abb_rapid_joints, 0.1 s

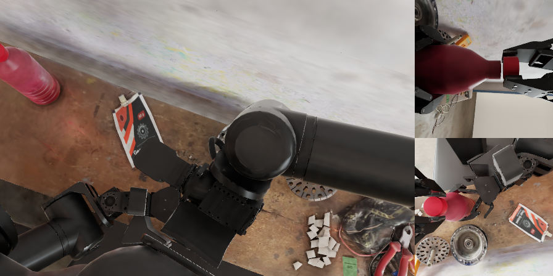R joints -83 -11 99 -113 -145 71 -64, 200 24 265, 0 1 -100, 100 -6 0, 31. L joints 34 23 -23 -91 6 -37 -37, 204 8 145, 42 -91 0, -91 -42 0, 70. Camera 166 21 982, 18 10 -98, 48 -88 0
T_ROB_R: MoveAbsJ [-82.7,-10.9,98.8,-112.8,-144.9,71.2,-63.7], vmax, fine, tool0;
T_ROB_R: g_MoveTo 30.9;
T_ROB_L: MoveAbsJ [34.2,22.6,-22.7,-91.5,5.6,-36.6,-37.5], vmax, fine, tool0;
T_ROB_L: g_MoveTo 70.1;

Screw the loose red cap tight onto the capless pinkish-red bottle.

T_ROB_R: MoveAbsJ [-82.8,-12.0,98.8,-113.7,-144.8,71.5,-63.6], vmax, fine, tool0;
T_ROB_R: g_MoveTo 0.0;
T_ROB_L: MoveAbsJ [34.2,22.6,-22.7,-91.5,5.6,-36.5,-37.4], vmax, fine, tool0;
T_ROB_L: g_MoveTo 29.1;
